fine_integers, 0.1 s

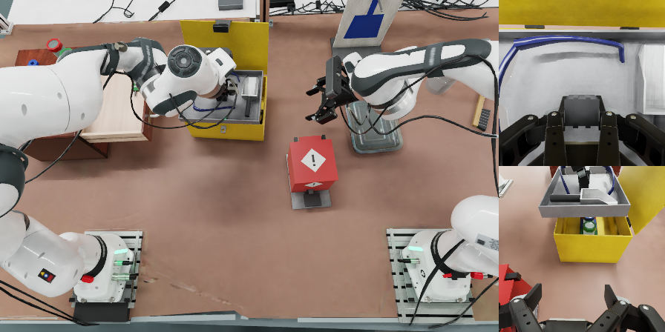R 455 -149 171, 7 70 -71, 99 -10 0, 88. L 496 130 205, 38 -8 -92, -10 -99 5, 35. Camera -39 5 1038, 32 4 -95, -1 -100 -5
45496,-14890,17100,-18661,-16879,-7682,8840,49551,13024,20487,30097,-1332,6050,3524

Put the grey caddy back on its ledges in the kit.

45503,-14898,17089,-18654,-16882,-7687,8790,51710,12082,19012,30038,-1315,6405,13
